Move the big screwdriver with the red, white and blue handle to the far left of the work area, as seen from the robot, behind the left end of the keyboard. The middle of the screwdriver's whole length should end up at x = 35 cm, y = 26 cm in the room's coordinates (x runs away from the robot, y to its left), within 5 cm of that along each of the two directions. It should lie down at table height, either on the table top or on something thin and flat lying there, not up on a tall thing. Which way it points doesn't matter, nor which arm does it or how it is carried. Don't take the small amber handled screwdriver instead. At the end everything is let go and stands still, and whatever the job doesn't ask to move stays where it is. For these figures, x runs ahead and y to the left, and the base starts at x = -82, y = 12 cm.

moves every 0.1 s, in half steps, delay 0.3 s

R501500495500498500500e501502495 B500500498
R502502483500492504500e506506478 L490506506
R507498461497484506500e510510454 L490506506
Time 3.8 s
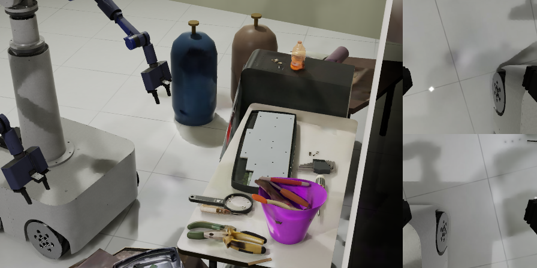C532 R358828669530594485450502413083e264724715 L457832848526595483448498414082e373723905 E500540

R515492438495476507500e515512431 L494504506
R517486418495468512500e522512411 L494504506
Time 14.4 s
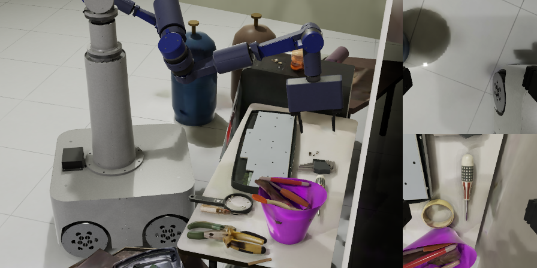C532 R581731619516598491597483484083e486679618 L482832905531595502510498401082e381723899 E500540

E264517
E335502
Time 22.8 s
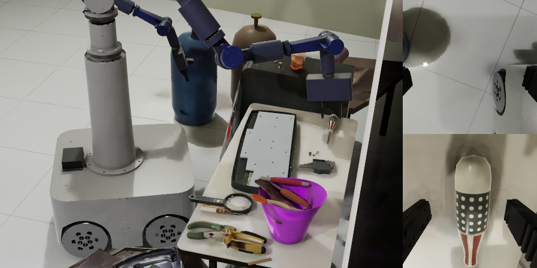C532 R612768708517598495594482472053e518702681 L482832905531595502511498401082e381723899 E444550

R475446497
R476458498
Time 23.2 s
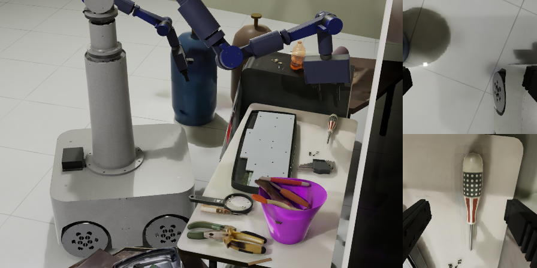C532 R608752708518598495594481472053e518701676 L482832905531595502511498401082e381723899 E444550

hold
hold
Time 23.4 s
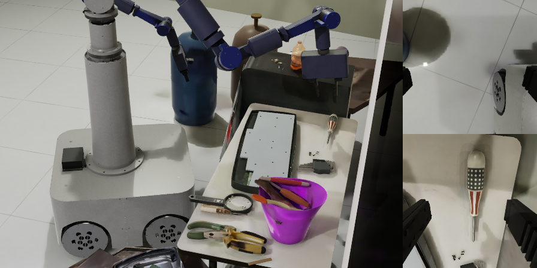C532 R606749708518598495594482472053e518701675 L482832905531595502511498401082e381723899 E444550

hold
hold
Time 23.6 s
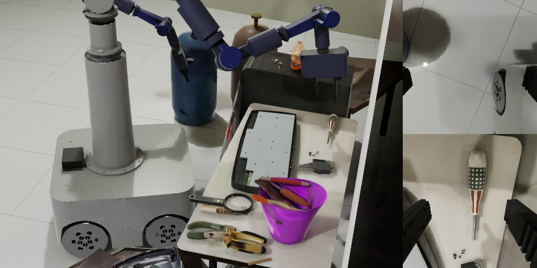C532 R605750708517598495594482472053e518701675 L482832905531595502511498401082e381723899 E444550

hold
hold
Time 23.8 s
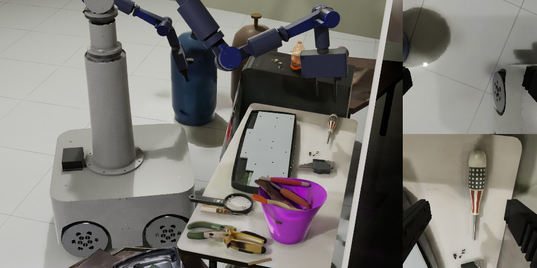C532 R605750708517598495594482472053e518701675 L482832905531595502511498401082e381723899 E444550

hold
hold
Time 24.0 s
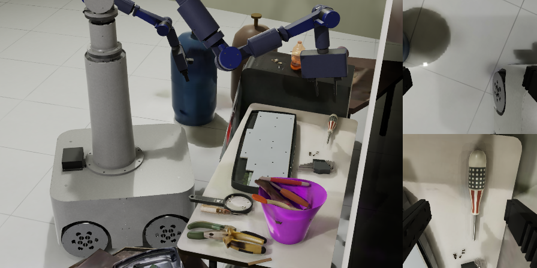C532 R605750708517598495594482472053e518701675 L482832905531595502511498401082e381723899 E444550

hold
hold
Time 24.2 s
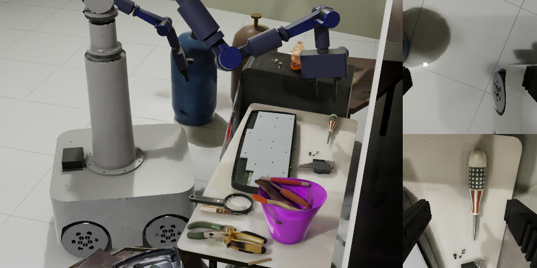C532 R605750708517598495594482472053e518701675 L482832905531595502511498401082e381723899 E444550

hold
hold
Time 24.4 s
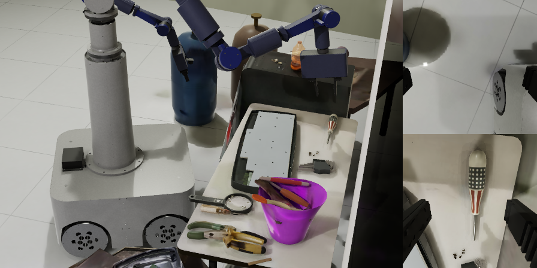C532 R605750708517598495594482472053e518701675 L482832905531595502511498401082e381723899 E444550

hold
hold
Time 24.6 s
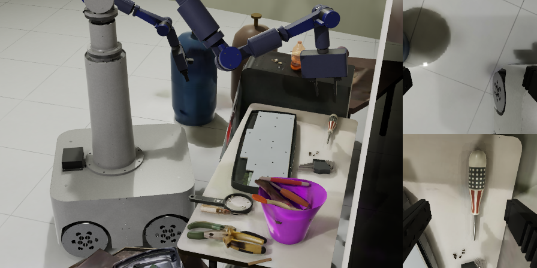C532 R605750708517598495594482472053e518701675 L482832905531595502511498401082e381723899 E444550

done
